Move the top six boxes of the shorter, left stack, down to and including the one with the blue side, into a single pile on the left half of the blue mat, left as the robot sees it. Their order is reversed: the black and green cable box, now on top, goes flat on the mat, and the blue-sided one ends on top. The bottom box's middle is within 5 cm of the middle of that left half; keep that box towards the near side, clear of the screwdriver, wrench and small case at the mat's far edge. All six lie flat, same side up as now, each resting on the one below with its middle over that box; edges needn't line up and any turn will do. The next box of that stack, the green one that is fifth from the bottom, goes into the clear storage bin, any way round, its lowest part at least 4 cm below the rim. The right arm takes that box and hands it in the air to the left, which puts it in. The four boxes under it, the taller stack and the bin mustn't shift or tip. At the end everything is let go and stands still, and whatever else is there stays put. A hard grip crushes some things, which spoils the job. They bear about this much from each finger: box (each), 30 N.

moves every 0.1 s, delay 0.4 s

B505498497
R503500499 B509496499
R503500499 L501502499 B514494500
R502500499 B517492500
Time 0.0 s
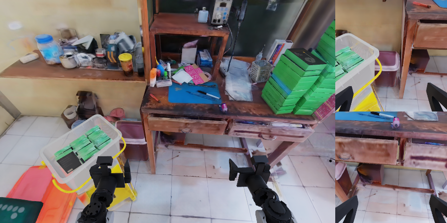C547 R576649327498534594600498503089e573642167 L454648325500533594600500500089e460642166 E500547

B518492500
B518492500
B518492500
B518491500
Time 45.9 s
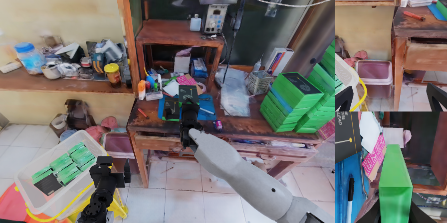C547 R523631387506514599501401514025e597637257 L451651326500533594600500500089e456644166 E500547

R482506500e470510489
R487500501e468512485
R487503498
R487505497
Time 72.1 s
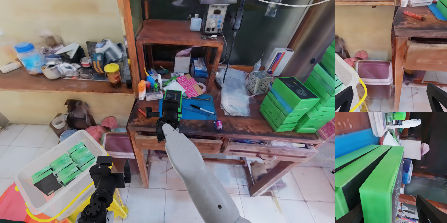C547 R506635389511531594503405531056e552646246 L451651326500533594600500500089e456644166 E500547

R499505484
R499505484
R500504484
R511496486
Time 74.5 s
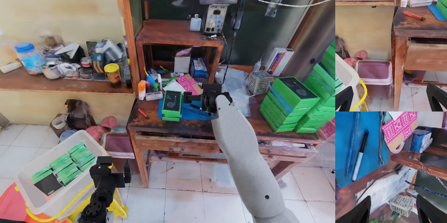C547 R546617383513560579500421561056e574643255 L451651326500533594600500500089e456644166 E500547

R527491507495501499500
R526488507496500498500
R528490506493499499500
R533491507491500499500
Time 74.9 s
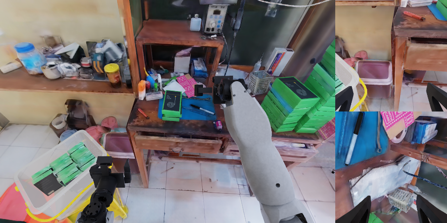C547 R556613385514566574499426567056e579639262 L451651326500533594600500500089e456644166 E500547

R527492506495501499500
R526488507496500499500
R528490507493500499500
R533489508492500498500e525479518
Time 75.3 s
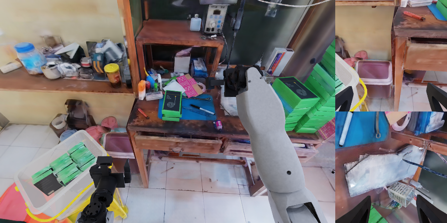C547 R567609388515572568498431573056e584634268 L451651326500533594600500500089e456644166 E500547

R525491506495500499500e523483512
R529488505495501498500
R531489506493500498500
R534489508491500499500
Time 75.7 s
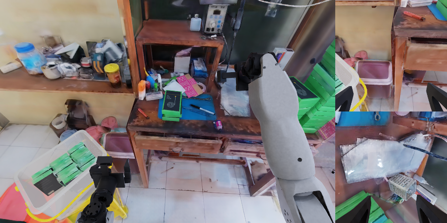C547 R577605391516577562498438578056e589629273 L451651326500533594600500500089e456644166 E500547

R524491505495500499500
R526489506496500499500e523481508
R530491506494500499500e527477509
R540490507493501498500
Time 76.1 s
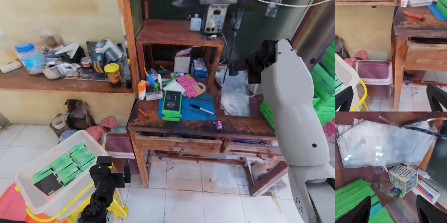C547 R588601394518581555497444583056e596622279 L451651326500533594600500500089e456644166 E500547

R531490505496501499500
R527492505497500500500
R530497507497500500500e523481502
R534498508496500500500e527478502
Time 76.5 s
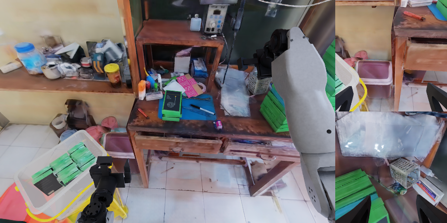C547 R598598397519585549496451587056e603615283 L451651326500533594600500500089e456644166 E500547

R532497504497502499500
R529495503
R521498504
R519501504e518488497
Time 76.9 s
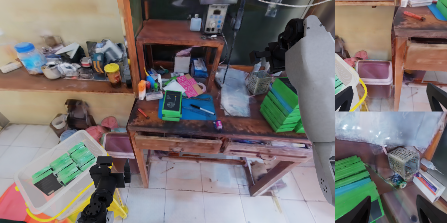C547 R608595400518587546495454589056e608608286 L451651326500533594600500500089e456644166 E500547

R517503503e520488496
R521499500
R518497501
R508499501
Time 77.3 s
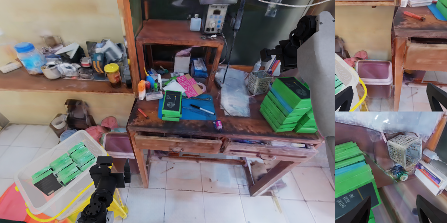C547 R619594402520587545496455589056e614603286 L451651326500533594600500500089e456644166 E500547

R506501500e512492496
R507501500e515491496
R513499500
R515498500
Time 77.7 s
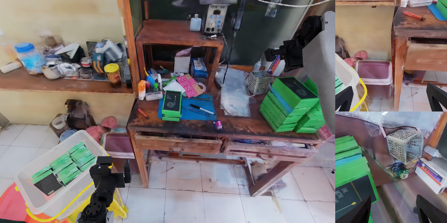C547 R624594403521587544497456590056e619600285 L451651326500533594600500500089e456644166 E500547

R509499500
R504501499e509494497
R502501499e509495497
R505499498
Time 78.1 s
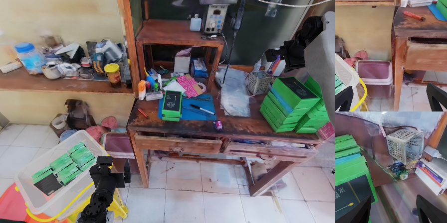C547 R626595404520588544496456590056e622598285 L451651326500533594600500500089e456644166 E500547

R503500498
R502501499
R501502499
hold
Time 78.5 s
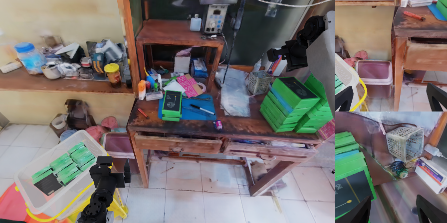C547 R627595404520588544496456590056e624596284 L451651326500533594600500500089e456644166 E500547

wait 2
R502502506500499500500
R503505512
R505510521500498500500
R502514527500496500500e492488513
R499519519e496494506
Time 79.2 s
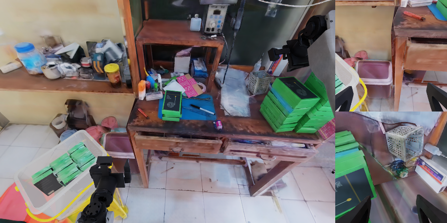C547 R628594404520588544496456590056e624596285 L451651326500533594600500500089e456644166 E500547

R500520507
R502518498
R500522494
R502516485
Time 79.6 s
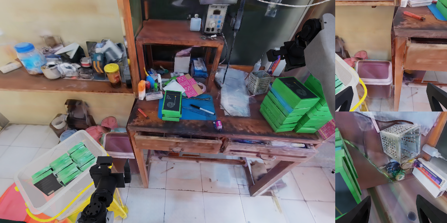C547 R630600412519588544494456590056e622594287 L451651326500533594600500500089e456644166 E500547

R503505480
R505498477
R506499477e523502479
R505501476e523500478
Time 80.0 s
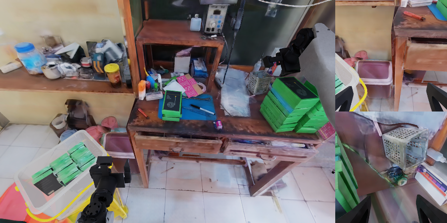C547 R630607412519588544493456590056e623595285 L451651326500533594600500500089e456644166 E500547

R507500476
R505498482
R502495488
R500479496
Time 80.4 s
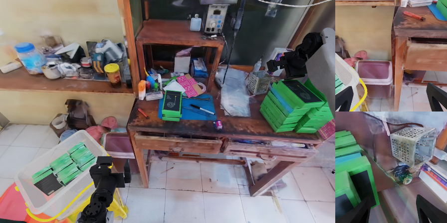C547 R631606404518587545493455589056e629598279 L451651326500533594600500500089e456644166 E500547

R499466501e508479507
R499463496506499501500e517482495
R503459489512499502500
R505475474514498502500
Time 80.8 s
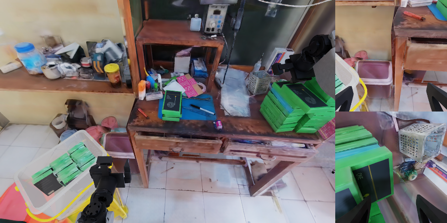C547 R633605397519588544493457590056e634598274 L451651326500533594600500500089e456644166 E500547

R502494465515497502500
R499507474509497501500e525507458
R499506475509497502500e523505460
R500500477508498501500
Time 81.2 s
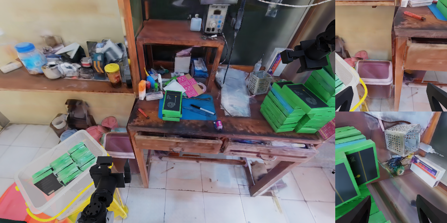C547 R632588395515583554493446584056e640593270 L451651326500533594600500500089e456644166 E500547

R503497479508499501500
R499500480507498501500
R498502486505498500500
R500507486504498500500
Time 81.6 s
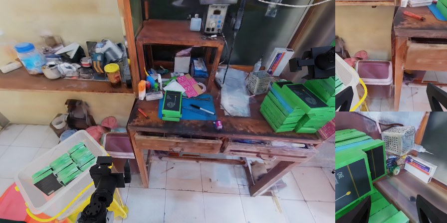C547 R632589386510575565492435576056e649596256 L451651326500533594600500500089e456644166 E500547

R499505484506498501500
R499506482506498501500
R500507482505498501500
R499507485503499501500
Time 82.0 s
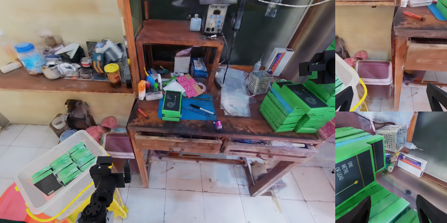C547 R633586380508567574492427568056e653597245 L451651326500533594600500500089e456644166 E500547

R499507487503499501500
R499506486505498501500
R501506482506498501500
R500513481504498501500
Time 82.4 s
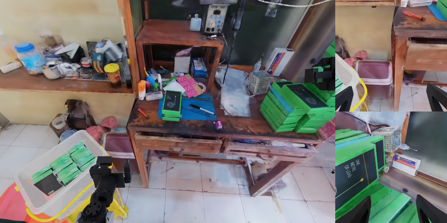C547 R634586374505560580492421561056e656599235 L451651326500533594600500500089e456644166 E500547

R499515479505498502500
R499515479505498502500
R500513482505498502500
R500514481505498502500
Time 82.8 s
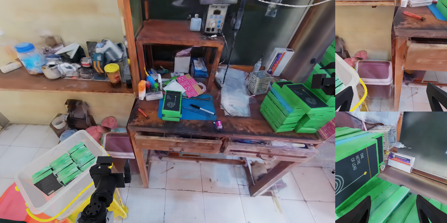C547 R636585369504553585492416553056e656602227 L451651326500533594600500500089e456644166 E500547

R501511482505498501500
R502512478506498502500
R501511482505498502500
R502514477507498502500
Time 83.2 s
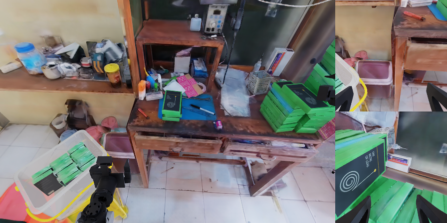C547 R636588362500546589494411546056e653608216 L451651326500533594600500500089e456644166 E500547

R504515471510498502500
R506517464512498504500e469525449
R503521476506498503500e479515465
R502526487506498502500
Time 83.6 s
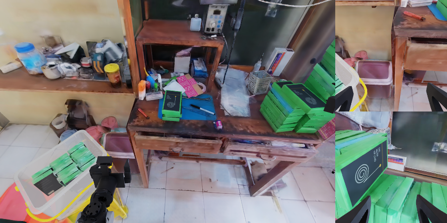C547 R638590355497537593494407537056e647616205 L451651326500533594600500500089e456644166 E500547

R503524494511498502500
R504528497510498503500
R505532500505499503500
R502525503504499502500
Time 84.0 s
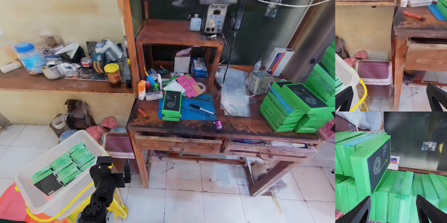C547 R640595345493523597496403523056e638623191 L451651326501533594600500499089e456644166 E500547

R502515503505499501500
R501512502504499501500
R501509502
R501508502502500500500
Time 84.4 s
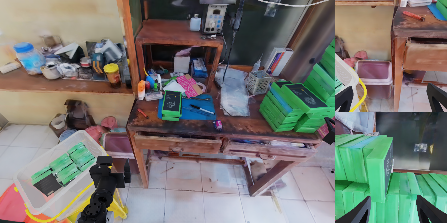C547 R640603345489510599499400510056e631629187 L451651326500533594600500500089e456644166 E500547

R500508502503500500500
R500508502503500501500
R500509502502499501500
R501506501
